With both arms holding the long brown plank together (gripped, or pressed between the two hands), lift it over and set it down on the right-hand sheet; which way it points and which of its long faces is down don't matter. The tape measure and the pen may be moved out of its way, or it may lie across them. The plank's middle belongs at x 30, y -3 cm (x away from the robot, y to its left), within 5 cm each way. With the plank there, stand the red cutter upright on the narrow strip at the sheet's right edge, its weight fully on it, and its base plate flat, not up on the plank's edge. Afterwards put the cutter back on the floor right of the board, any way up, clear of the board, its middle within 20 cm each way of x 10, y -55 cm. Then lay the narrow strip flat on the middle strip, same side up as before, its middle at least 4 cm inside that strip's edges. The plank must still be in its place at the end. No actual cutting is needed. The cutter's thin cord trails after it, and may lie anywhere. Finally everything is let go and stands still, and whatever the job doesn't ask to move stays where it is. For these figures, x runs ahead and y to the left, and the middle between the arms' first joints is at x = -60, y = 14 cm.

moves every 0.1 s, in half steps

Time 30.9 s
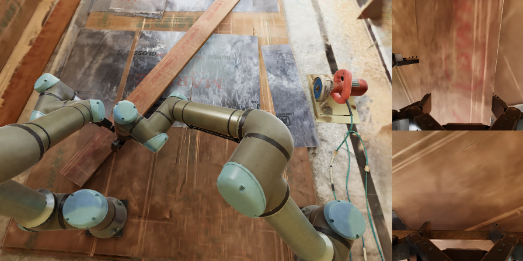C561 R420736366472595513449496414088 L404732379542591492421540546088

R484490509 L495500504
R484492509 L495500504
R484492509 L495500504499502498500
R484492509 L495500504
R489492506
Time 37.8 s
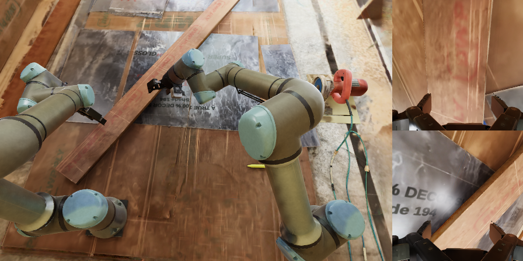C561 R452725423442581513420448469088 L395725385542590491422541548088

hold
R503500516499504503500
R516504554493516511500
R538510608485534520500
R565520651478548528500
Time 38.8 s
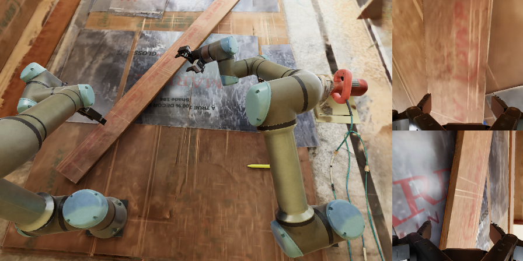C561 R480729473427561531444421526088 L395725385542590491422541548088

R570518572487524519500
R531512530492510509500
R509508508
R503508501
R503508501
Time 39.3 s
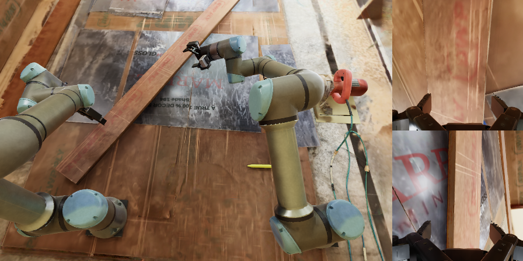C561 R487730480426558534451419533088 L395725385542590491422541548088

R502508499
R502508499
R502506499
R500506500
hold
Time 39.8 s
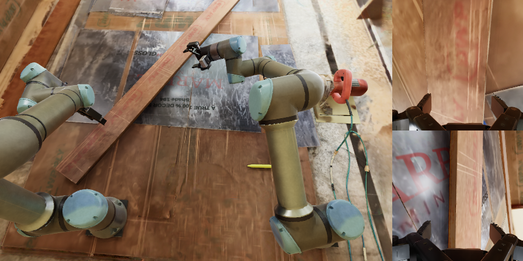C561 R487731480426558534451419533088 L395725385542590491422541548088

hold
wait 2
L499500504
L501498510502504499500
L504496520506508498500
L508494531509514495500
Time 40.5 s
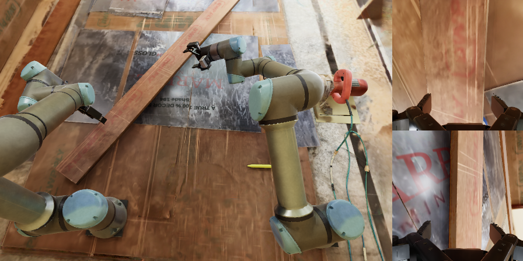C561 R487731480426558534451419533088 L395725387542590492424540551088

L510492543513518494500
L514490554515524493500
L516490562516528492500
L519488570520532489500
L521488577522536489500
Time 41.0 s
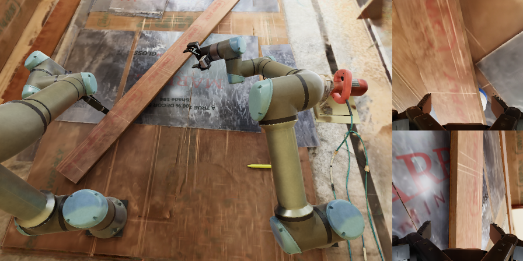C561 R487731480426558534451419533088 L399722400547588494439537571088

L526488584526538489500
L528488590528540489500
L531488595530542488500
L533488599532546487500
L536492602534548489500
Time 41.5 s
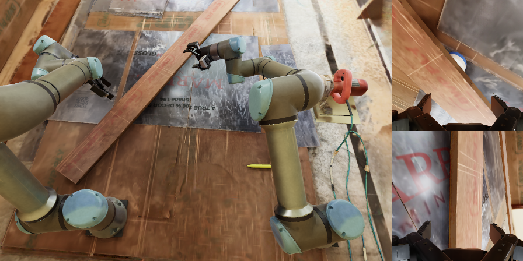C561 R487731480426558534451419533088 L405719422553585497470522593088

L537494604538550487500
L542496606540550487500
L544498608540550487500
L546500607542552486500
L547502604544552486500
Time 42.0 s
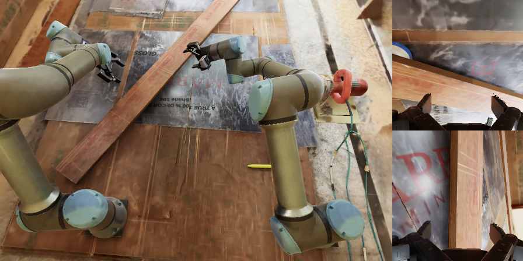C561 R487731480426558534451419533088 L415718446562579501511491599088

L549504602544552487500
L550506599546550487500
L551510597547550489500
L552512592548550486500
L552514588547548489500
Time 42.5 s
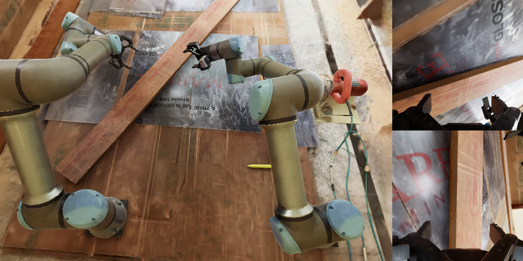C561 R487731480426558534451419533088 L427720469570572502545454577088

L552516582547546489500
L553518577547544489500
L552518573547544489500
L549518566547542489500
L547520560545538489500
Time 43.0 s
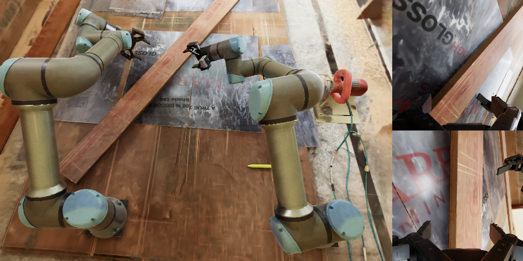C561 R487731480426558534451419533088 L438723486577564502559428535088

L545520554542536488500
L544522549541534491500
L542520543539530491500
L540520537537528492500
L534518533533524491500
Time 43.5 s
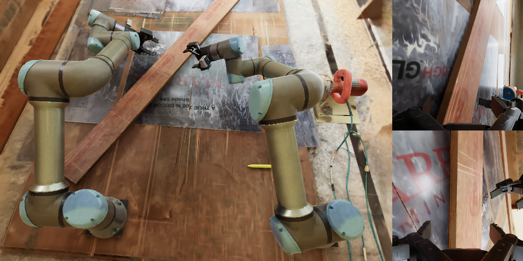C561 R487731480426558534451419533088 L448727497582558502558418496088

L530518528529522492500
L527516523525518494500
L523514520522516495500
L519512513518514496500
L514508510511510496500
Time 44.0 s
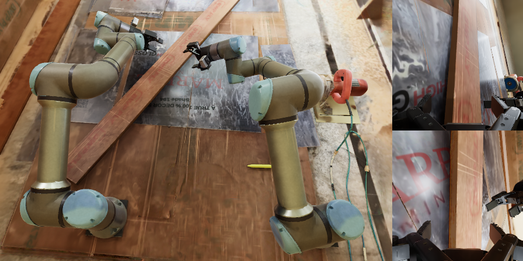C561 R487731480426558534451419533088 L453730501584554501552419473088

L508506506508506497500
L503504503
hold
hold
hold
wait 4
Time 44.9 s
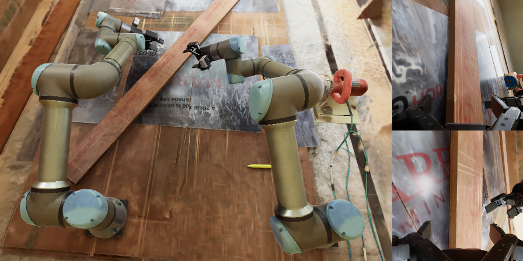C561 R487731480426558534451419533088 L454730502585553500551419470088

R492504501500500500460 L507510502500500500460
R486508503500500500460 L513516506500500500460
R484510503500500500460 L515518508500498500460
R487516504500500500476 L512514504500498500474
R489518506500500500492 L509516497500500500489
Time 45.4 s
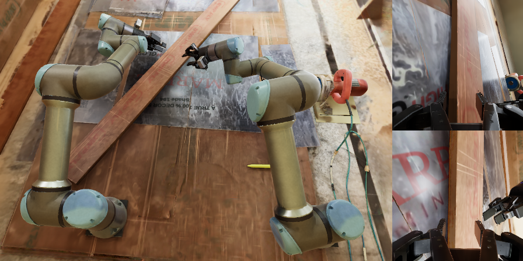C561 R484733480426558534451419533047 L457734503585553501551419471047

R491520505 L509518495
R493518504 L507516496
R493518504 L507514496
R491516505 L507514496
R493514504 L507514496
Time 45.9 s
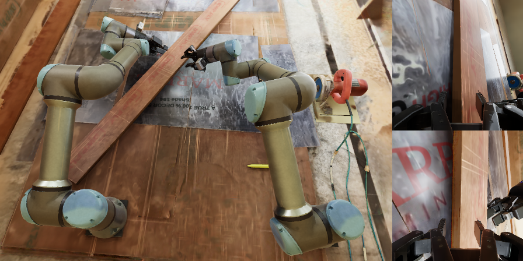C561 R482736482426558534451419533046 L458737501585553500551419470047

R496508501 L503508497
R497508503 L503506497
R495506504 L505504496
R491508505 L508504497
R492508503 L507504496
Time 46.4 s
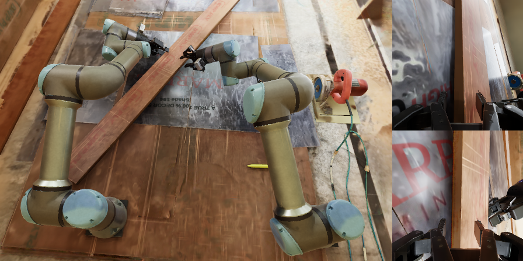C561 R481738482426558534451419533046 L460739500585553500550419470047

R494508502 L506500498
R495506504 L505500496
R495504504 L504496499
R495504504 L504496499
R496504501 L504496499
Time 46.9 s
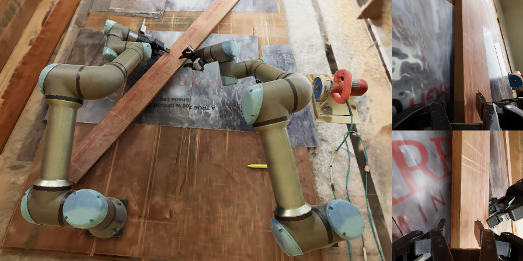C561 R480738483426558534451419533046 L461740500585553500551419471047

R494504502 L506496498
R494504502 L506496498
R496504501 L502494499
R499504503 L502494499
R497504503 L502494499
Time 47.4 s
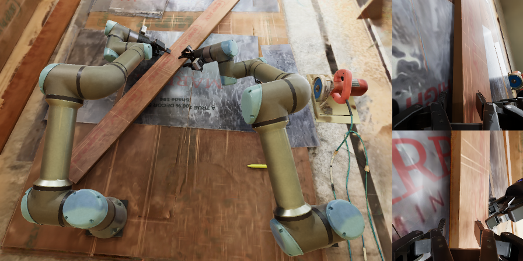C561 R479739484426558534451419533046 L462740499585553500551419471047

R497504503 L504494499
R494502502 L504494499
R496502501 L506494498
R494502502 L506494498
R496504501 L504494499
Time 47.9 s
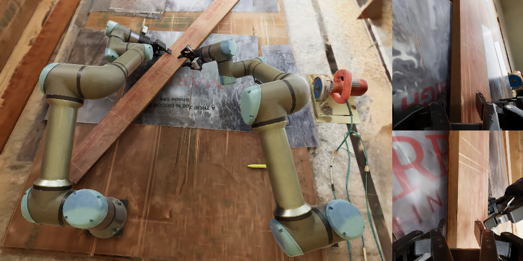C561 R478739484426558534451419533046 L463740498585553500551419471047

R498504501 L500496500
L500494500
L500494500
L500496500
hold
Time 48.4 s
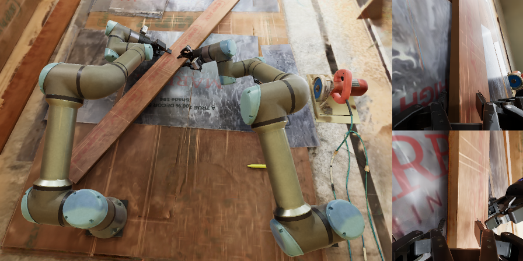C561 R478739484426558534451419533046 L463740498585553500551419471047

R502502499500500500460 L499500503500500500460
R503502497502500499460 L497502503500500500460
R503500497502500499460 L497502503500500500460
R500496500503500501464 L502500499500500500467
R500494500500500500464 L503500501502500499467
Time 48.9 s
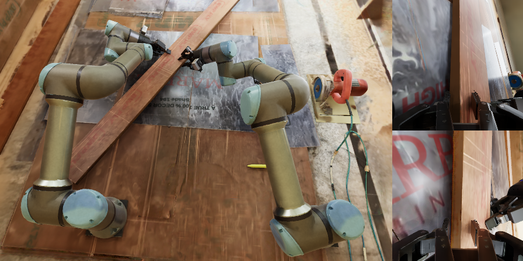C561 R478740484426558534451419533035 L462740499585553501551419471034

R500494500500500500464 L503500501502500499467
R500492500 L503498501
R498492501 L500496500
R498490501 L500494500
R498486501 L500492500
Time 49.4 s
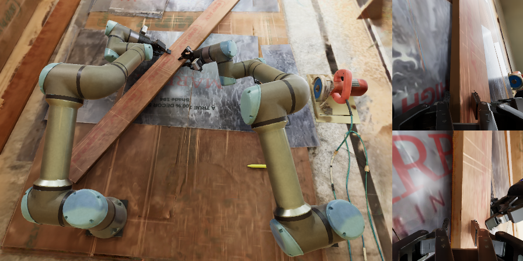C561 R478740484426559534451419533035 L462740499585553501551419470034

R497482499 L500486500
R498476501504500499490 L500480500
R498470501 L500476500503500497490
R498468501 L500472500
R498468501 L500470500
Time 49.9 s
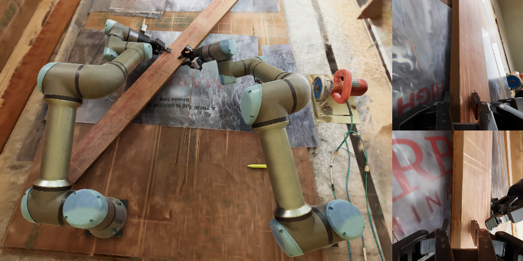C561 R478737484427559535450419532035 L462737499585552501550419470034

R498466501 L500470500
R498474501 L500478500
R498482501 L500486500
R498488501 L501492502
R498488501 L501492502
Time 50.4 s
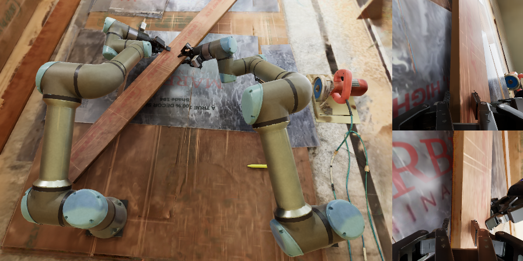C561 R478734484427559535450419532035 L462734499585552501550419470034

R498490501 L500494500
R498492501
R500494500
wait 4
R505498503502498499490 L504502501
R508498504 L509502501
R516498503 L516502503502498499490
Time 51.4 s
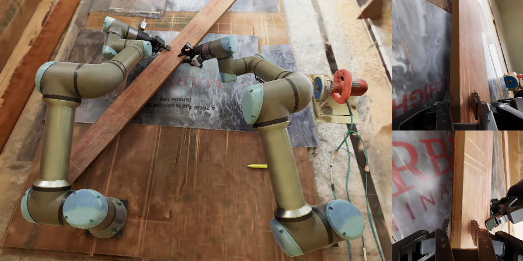C561 R479733484427559535450419531035 L463733499586552502550419469034

R521498506 L522502503
R529500505500496500490 L528504501500496500490
R530502507 L530506501
R534502506500494500490 L534506501498496501490
R534500508 L532504502
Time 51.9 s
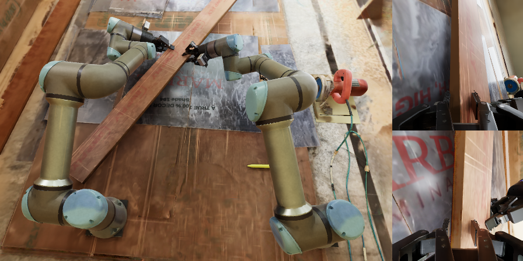C561 R485733485426558533449419529035 L468733500585552504551419470034

R536500507500496500490 L535504503500496500490
R534502506 L534506501
R534502508500496500490 L535506503500496500490
R534502506 L534506501498496501490
R534500508500494500490 L535504503
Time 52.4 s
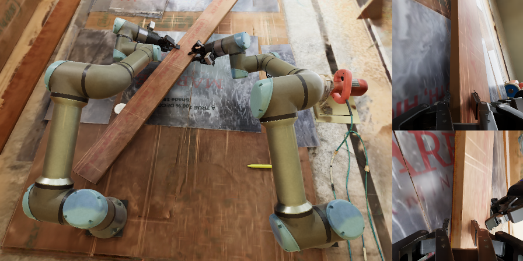C561 R492733487425558531449419528035 L475733500585552507552419472033

R534500506 L534504501500496500490
R532502506500494500490 L534506501
R532500506 L534504501500496500490
R534500506500496500490 L534504501498496501490
R534498508500496500490 L537502503
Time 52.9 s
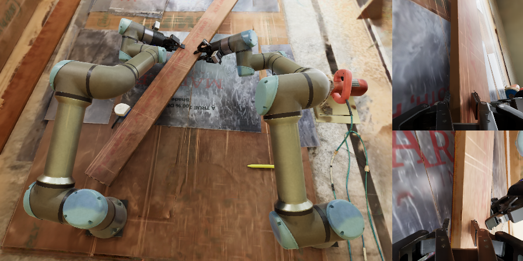C561 R499733488424558528448419526035 L482733501585552510553419474033

R534502506 L537504503500496500490
R532502506500496500490 L535506503
R532500506500496500490 L534504501500496500490
R532502506498494501490 L536506501500496500490
R532498506 L536502501
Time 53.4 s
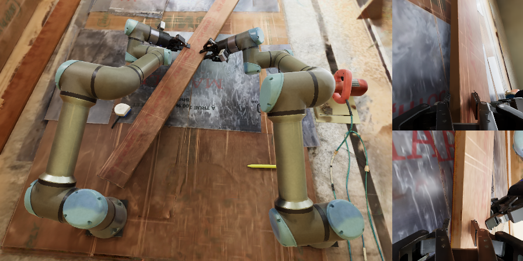C561 R507733490423558525447419524035 L489733502584552513554419476033

R532500506500496500490 L536504501500496500490
R532500506 L536504501
R534500508500496500490 L539504502500496500490
R532500506500496500490 L537502503
R532500506500494500490 L536504501500496500490
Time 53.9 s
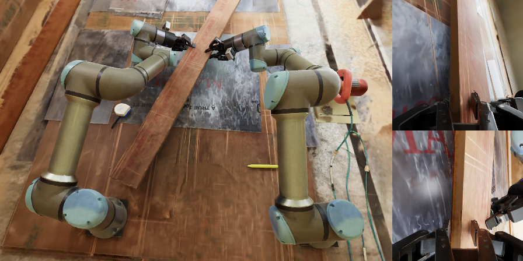C561 R514733491422559523446419523035 L496733503584552516554419477033

R532500506 L536504501
R532498506500496500490 L536502501499496498490
R532500506500496500490 L539504502499496498490
R532500506500494500490 L538502500
R532498506 L539502502500496500490
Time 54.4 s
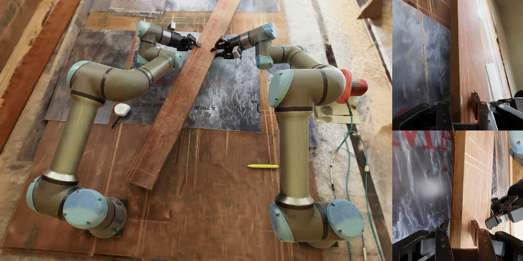C561 R521733492422559521445419521035 L503733504584552518555419479033

R532500506501496502490 L536504501
R532500506498496501490 L538504500500496500490
R530500507500494500490 L536502501
R530502507 L536504501500496500490
R532504506501496502490 L538506500
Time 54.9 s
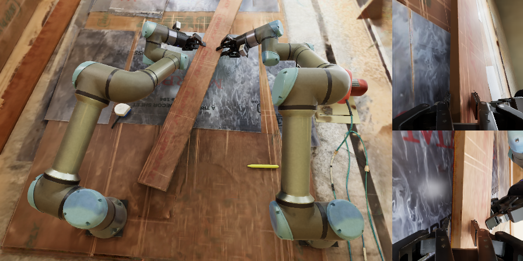C561 R529733494421559518444419519035 L510733504583552521555419481033

R532504506 L538506500500496500490
R530502507499494503490 L538506500500496500490
R530504507 L538506500
R529504505500494500490 L538506500498496501490
R529504505 L538506500
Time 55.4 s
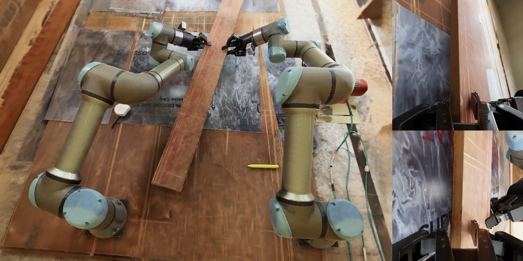C561 R536732495421559515444419517035 L517733505582552524556419483033

R529504505500494500490 L538506500500496500490
R529506505 L538508500
R529506505499494503490 L538508500500496500490
R529504505 L538506500
R528504508499496503490 L538506500498496501490
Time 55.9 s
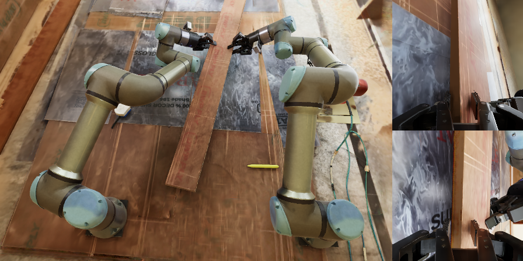C561 R543732497420559513443419515034 L524733506582552526556419484033

R527504506500496500490 L538506500500496500490
R527504506 L538506500
R529504505500494500490 L540506499500496500490
R529506505 L538506500
R527508506499494503490 L537508498498496501490
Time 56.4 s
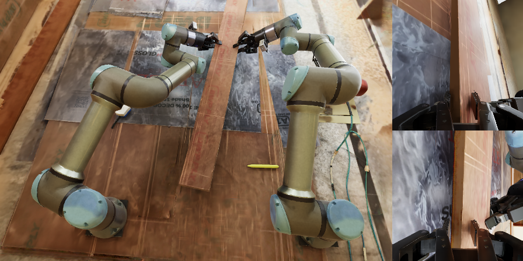C561 R551732498420559510442419513034 L531733507580552529557419487033

R527508506 L537510498
R527508506499496503490 L537510498500496500490
R529510505500496500490 L540510499
R527512506 L537512498500496500490
R523512505500496500490 L535512499
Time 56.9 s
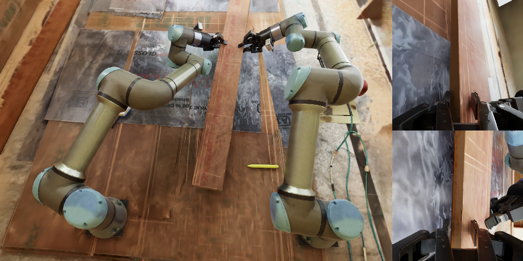C561 R558733500420559508442419511034 L537734508580552532557419488033

R516512503 L528512497
R513510502498496501490 L527510498500498500490
R513512502 L524512496
R513512502 L526512496
R513514502499498503490 L524512496500500500490
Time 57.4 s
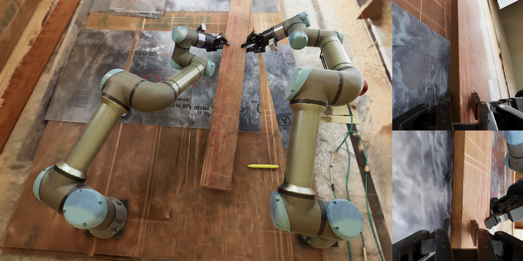C561 R562734501419559506442419511034 L541735508579551533557419489033

R511512501 L524510496
R509510501 L522510495498498501490
R507510502498498501490 L520508496
R504510501 L518508496
R504510501 L518508496
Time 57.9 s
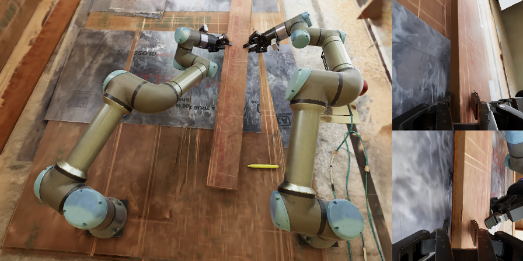C561 R565735501419559505442419510034 L544736509578552534558419491033

R504510499 L517508494
R504510499 L517510494
R503510501501498502490 L515508495500500500490
R503510501 L515508495
R502510499 L513508496
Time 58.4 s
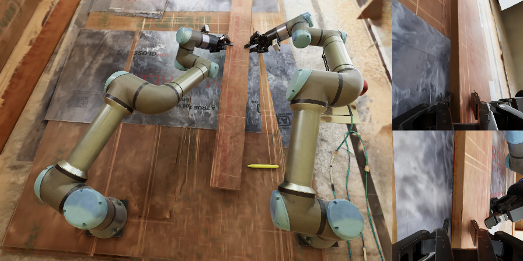C561 R566736502419559505442419509034 L545737509578552535558419491033

R502510499 L515508495
R502508499 L515506495
R500508500 L513506496500500500490
R499508498 L513506494
R497510499 L511508494
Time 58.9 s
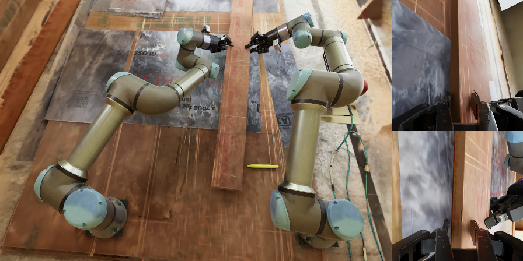C561 R567737502419559505442419509034 L546738509578552535558419491033

R496510499 L509508495
R496512499 L509510495
R496512499 L509510495
R496512499 L509510495
R495512497 L509510495
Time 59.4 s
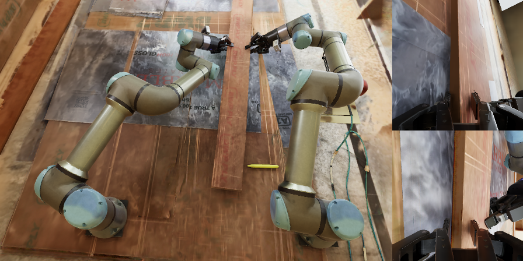C561 R567738502419559505442419509034 L546739509578552535558419491033

R495510497 L509508495
R495508497 L508506493
R496504499 L509504495
R496504499 L509504495
R496504499 L509502495
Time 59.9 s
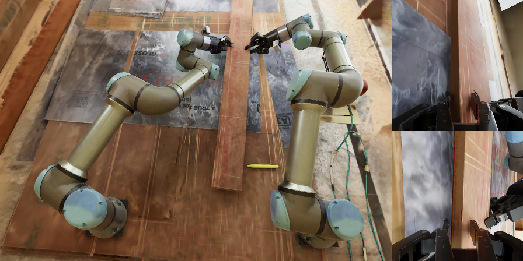C561 R567738502419559505442419509034 L546739509578552535558419491033

R495506497 L508504493
R495506497 L508504493
R495506497 L508504493
R496504499 L509502495
R496504499 L509502495
R496504499 L509502495
R495506497 L509504495
R495506497 L509504495
R496504499 L509504495
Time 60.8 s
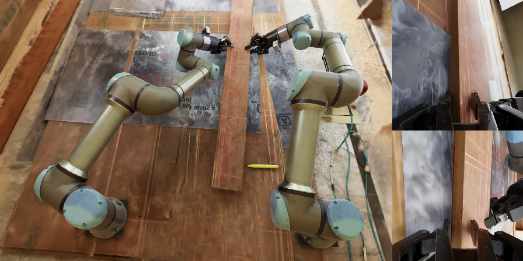C561 R567739502419559505442419509034 L546740509578552535558419491033

R496502499 L509502495
R495504497 L509502495
R495506497 L509504495
R494500500498498501514 L509496497500500500514
R490494501498498501510 L512488498502500499512
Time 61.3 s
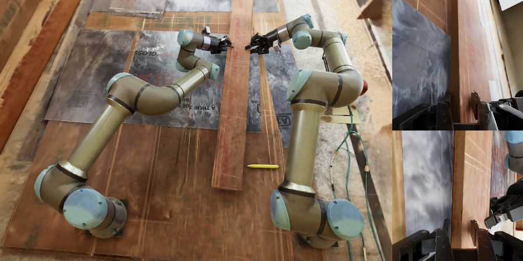C561 R567738502419559504442419509036 L547739509578552535558419491035

R494494502500498500510 L508488499502500499512
R497500499501500502507 L504490499502500499507
R508500499 L494492502
R510500499 L491492503
R514500497 L489500504
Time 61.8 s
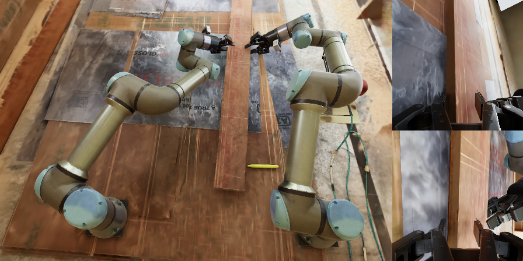C561 R567738502419558504442419509044 L547738508578551535558419490045

R514502497 L487500504
R513502496 L487504504
R513504496 L486504503
R511504496 L488504502
R511504496 L488504502498500501500
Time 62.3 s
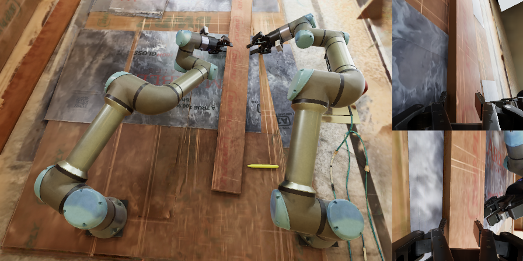C561 R570737502419558505442419508044 L544739509578551535558419490045

R511504496497500499500 L491496503
R513502496 L491498503
R511502496 L491502503
R509504497 L491506503
R511496496 L488496502
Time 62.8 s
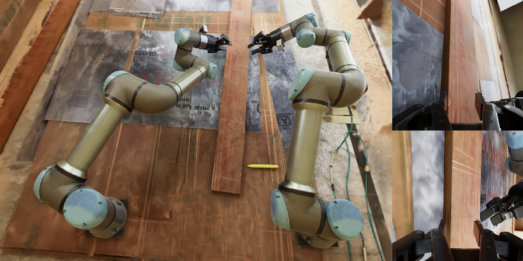C561 R571737501419558504442419508044 L543737509579551535557419490045

R513486496 L486486503
R511486496 L488488502
R506496498 L494500502
R504506499 L496508501
R504506499 L496508501
R504508499 L496508501
R503508497 L496508501
R504508499 L499506503
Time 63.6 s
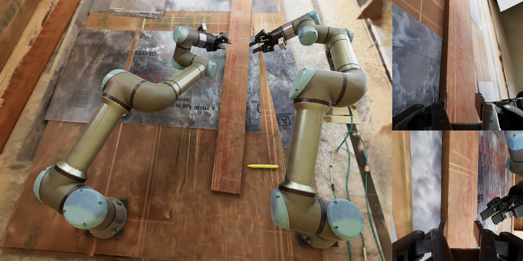C561 R572734501419559504442419509044 L542735509578551535557419491045

R501508497 L498506501
R502504499 L498504501
L500504500
hold
R500490500498500501540 L500488500500500500540
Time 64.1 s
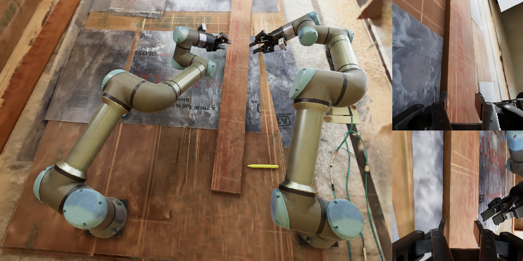C561 R573735501419558504442419509044 L542735509578552535558419491045

R500478500498500501540 L499478498499500503540
R500468500500500500540 L500466500500500500540
R500466500500500500530 L501462502500500500531
R501458502502500499516 L502464499500500500519
R501458502 L500460500500500500507
